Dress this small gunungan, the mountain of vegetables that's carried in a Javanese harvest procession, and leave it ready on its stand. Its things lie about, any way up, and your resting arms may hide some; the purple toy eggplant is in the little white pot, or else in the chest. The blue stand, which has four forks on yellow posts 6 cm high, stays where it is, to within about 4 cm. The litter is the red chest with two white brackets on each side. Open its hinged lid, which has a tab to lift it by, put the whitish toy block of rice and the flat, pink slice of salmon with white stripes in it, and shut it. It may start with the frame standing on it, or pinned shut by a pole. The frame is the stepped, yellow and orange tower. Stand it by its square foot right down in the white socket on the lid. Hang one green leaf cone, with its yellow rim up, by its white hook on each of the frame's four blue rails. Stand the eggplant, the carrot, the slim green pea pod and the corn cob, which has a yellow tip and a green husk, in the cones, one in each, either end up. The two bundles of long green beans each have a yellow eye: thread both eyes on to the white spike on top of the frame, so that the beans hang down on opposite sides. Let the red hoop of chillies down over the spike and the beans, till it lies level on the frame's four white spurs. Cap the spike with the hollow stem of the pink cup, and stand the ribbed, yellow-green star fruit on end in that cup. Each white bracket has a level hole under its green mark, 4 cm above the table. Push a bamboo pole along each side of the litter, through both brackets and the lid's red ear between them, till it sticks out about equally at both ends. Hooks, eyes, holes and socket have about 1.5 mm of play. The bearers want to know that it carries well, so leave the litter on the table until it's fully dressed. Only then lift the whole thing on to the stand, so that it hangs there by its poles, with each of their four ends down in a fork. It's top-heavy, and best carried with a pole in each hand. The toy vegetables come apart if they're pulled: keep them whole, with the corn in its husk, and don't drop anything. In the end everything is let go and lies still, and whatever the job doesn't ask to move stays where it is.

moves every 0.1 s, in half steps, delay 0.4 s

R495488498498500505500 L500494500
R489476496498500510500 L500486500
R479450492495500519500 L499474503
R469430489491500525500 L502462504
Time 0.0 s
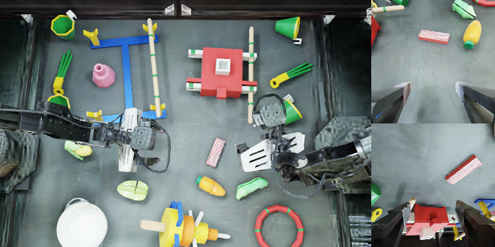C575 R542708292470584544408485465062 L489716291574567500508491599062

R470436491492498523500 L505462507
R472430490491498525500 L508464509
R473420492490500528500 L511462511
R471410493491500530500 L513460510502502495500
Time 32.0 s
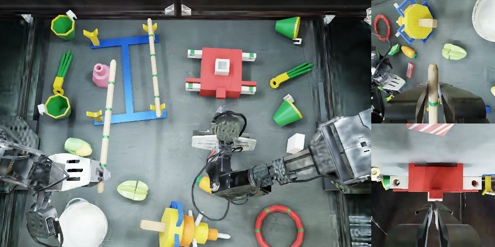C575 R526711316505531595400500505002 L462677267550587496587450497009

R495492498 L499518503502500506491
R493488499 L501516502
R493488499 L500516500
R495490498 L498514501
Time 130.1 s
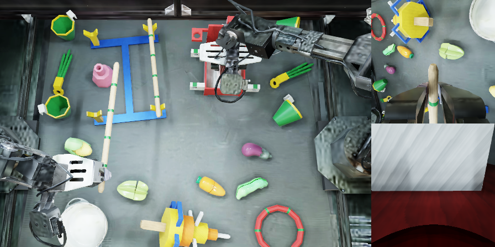C575 R529718347500600500600500497035 L462680267547588497588452496009

R493440505
R494438501499498507500
R494430496495496509500
R495410493490494507500
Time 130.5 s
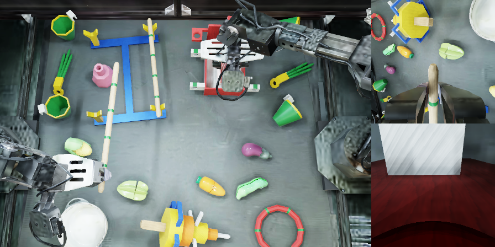C575 R530711346502600499600498497035 L462680267547588497588452496009

R498394494487492506500
R498380505490492502500
R496370515494492501500
R494372533501498502500
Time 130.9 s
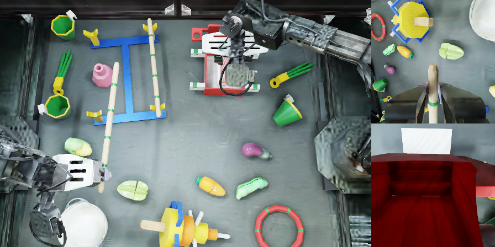C575 R530702345500600495600500500035 L462680267547588497588452496009

R494386548505504502500
R496414561511510504500
R496436567512512503500
R496464552510510502500
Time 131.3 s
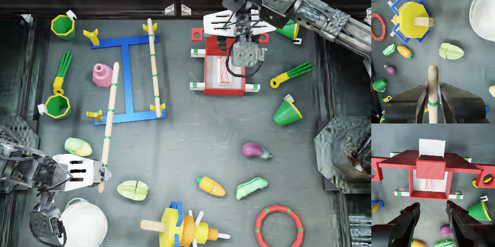C575 R530682347501600491600499504035 L462680267547588497588452496009

R498480531507508501500
R497488519505506502500
R496490517505506502500
R496490517505506502500
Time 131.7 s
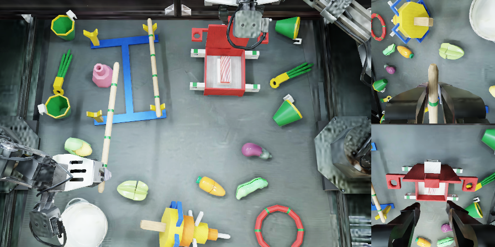C575 R530671357500600496600500500035 L462680267547588497588452496009

R497490514503504503500
R498490510
R499490507
R497490503
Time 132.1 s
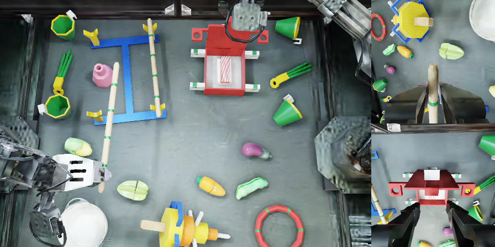C575 R530671359500600497600499498035 L462680267547588497588452496009

R497490503
R497490503
R497490503
R497490503
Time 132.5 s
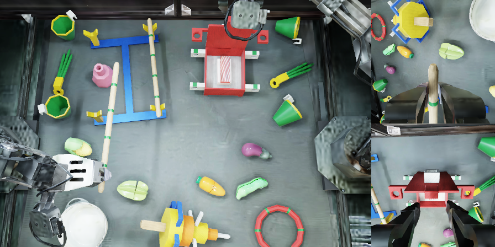C575 R530671360500600498600500497035 L462680267547588497588452496009

R497490503
R496492502
R498494501
R497496499
R497496499
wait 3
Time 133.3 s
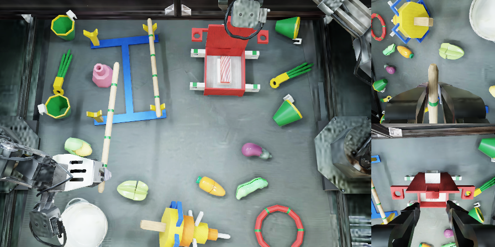C575 R529670361499600498600501497035 L462680267547588497588452496009

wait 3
R500506500500500500509
R500514500500500500509
R502528499500500500505
R503538497
R503534497
R503526497
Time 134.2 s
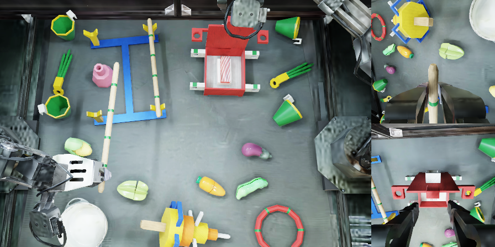C575 R529670361499600499600501496043 L462680267547588497588452496009

R503520497
R505518496
R504514494
R504512494
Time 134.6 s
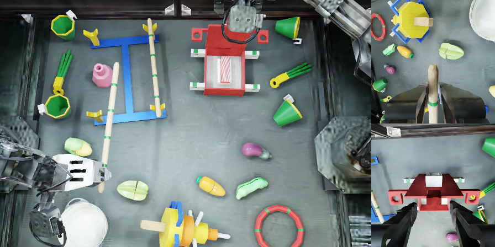C575 R529676361499600499600501496043 L462680267547588497588452496009

R504508494
R504508494
R504508494
R504504494
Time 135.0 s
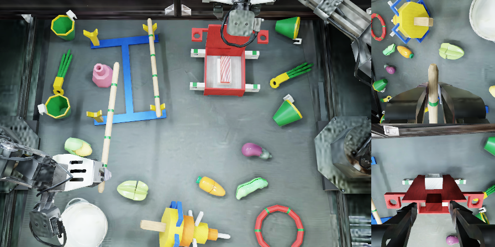C575 R529679361499600498600501496043 L462680267547588497588452496009

R504500494
R504498494
R504496494
R504496494
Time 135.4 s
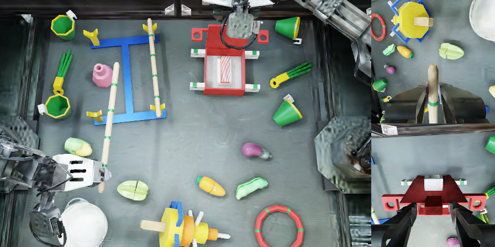C575 R529681361499600498600501496043 L462680267547588497588452496009

R502494495
R502496495
R504496494
R504496494
R502496495
R502496495
R502494495
R502496495
R502494495
R502496495
R502494495
R502494495
R502494495
R502494495
R502494495
R502498495
R503500497
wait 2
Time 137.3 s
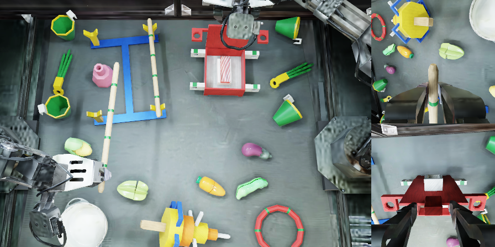C575 R529681361499600499600501496043 L462680267547588497588452496009

R500500500500500500495
R500500500500500500495
R500500500500500500495
R500500500500500500495
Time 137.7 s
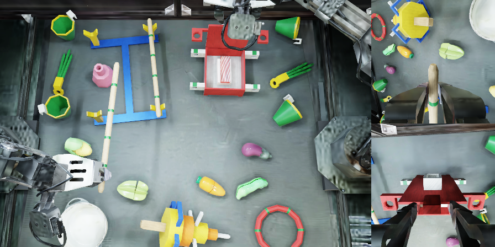C575 R529681361499600498600501496043 L462680267547588497588452496009

R500500500500500500495
R500500500500500500495
R500500500500500500495
R500500500500500500495
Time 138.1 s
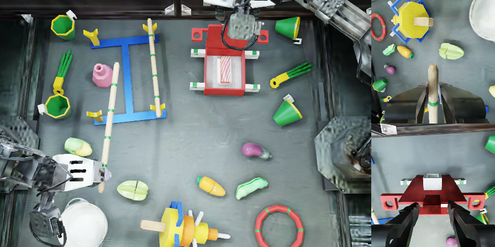C575 R529681361499600498600501496037 L462680267547588497588452496009

R500500500500500500495
R500500500500500500495
R500500500500500500495
R500500500500500500495
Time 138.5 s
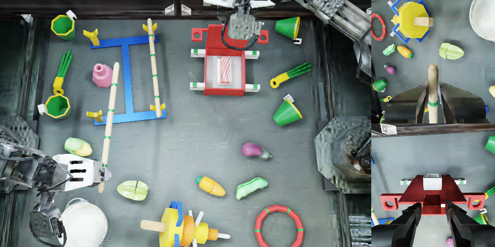C575 R529681361499600498600501496029 L462680267547588497588452496009

R500500500500500500495
R500500500500500500495
R500500500500500500495
R500502500499500498508
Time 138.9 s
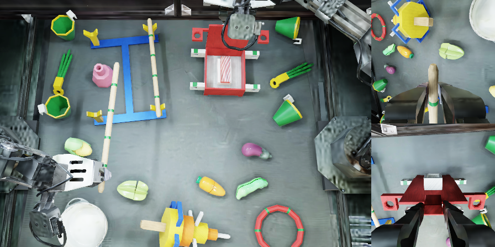C575 R529681361499600499600501496024 L462680267547588497588452496009

hold
hold
hold
hold
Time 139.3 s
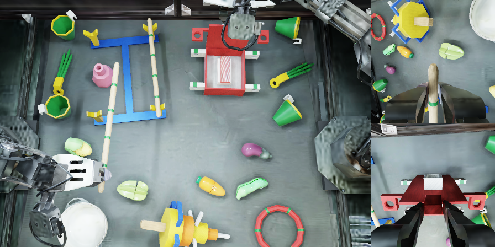C575 R529681361499600499600501496024 L462680267547588497588452496009

hold
R499502492504500500500
R497502484509500501500
R499506461517500499500
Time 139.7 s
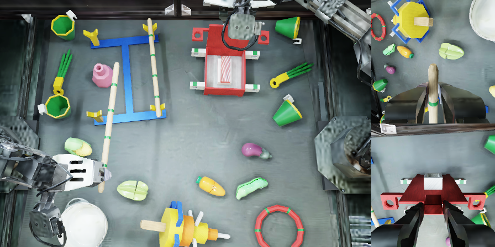C575 R530681361499600498600501496024 L462680267547588497588452496009

R498508444525500498500
R497518427532500497500
R497526421534498498500
R497536423536496498500
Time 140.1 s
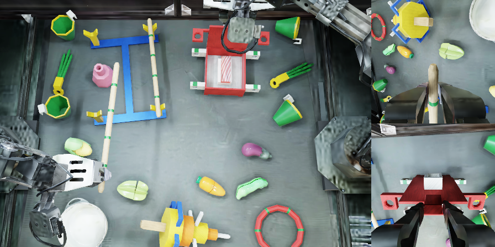C575 R530681359500600504600500495024 L462680267547588497588452496009

R500542428536496498500
R500552435536496498500
R500558439536496498500
R499566448538496497500
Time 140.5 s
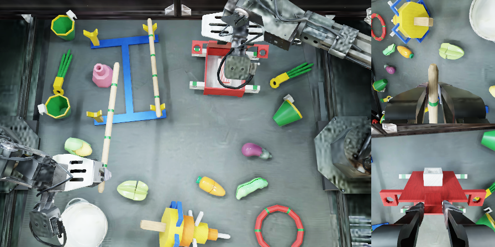C575 R529684346501597524600500493024 L462680267547588497588452496009

R502570458538496497500
R503578466537496495500
R505584472536496493500
R509578485537498491500
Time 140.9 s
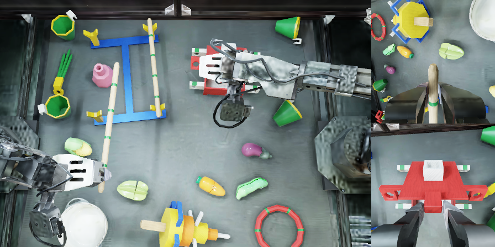C575 R528693335501589545600502494024 L462680267547588497588452496009

R513568494536498489500
R519550505538500486500
R524536511539504483500
R523520514541504484500
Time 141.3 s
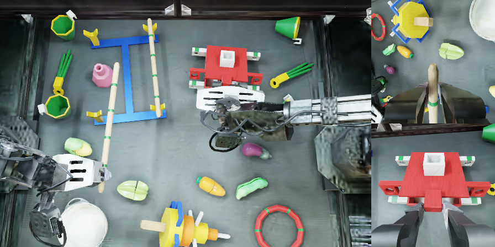C575 R527705329501577564600503494025 L462680267547588497588452496009

R519510514542502486500
R514504512544500490500
R510500509544498492500
R504496500543494494500
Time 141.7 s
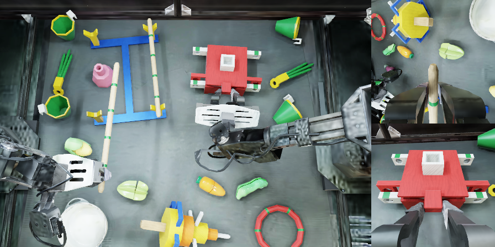C575 R529711329507561579600499492024 L462680267547588497588452496009

R500492496542492497500
R497492488536490498500
R495494478530490498500
R500508474516492497500
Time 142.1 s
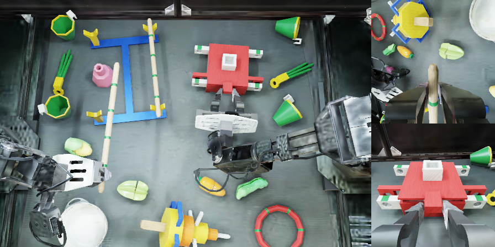C575 R530711329508539592600500491024 L462680267547588497588452496009

R504522470507496497500
R506530469498496496500
R508534468491498495500
R509538470484498494500
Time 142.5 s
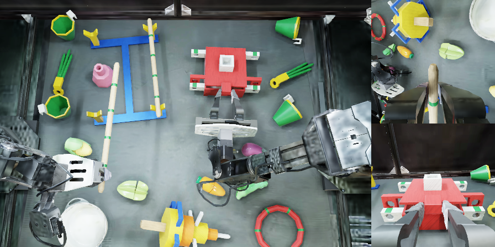C575 R528705326504521598600502496024 L462680267547588497588452496009

R508538473480498493500
R508534479477498492500
R511530485475498491500
R511522489475500493500
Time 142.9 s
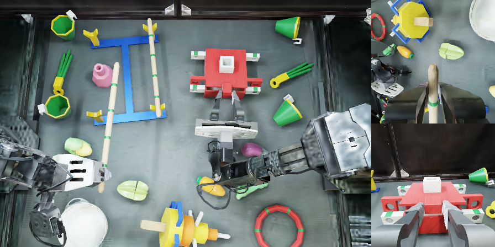C575 R529706325505522597600503494025 L462680267547588497588452496009

R510512493478500494500
R510506498479500496500
R510506502479500496500
R508504503479500496500
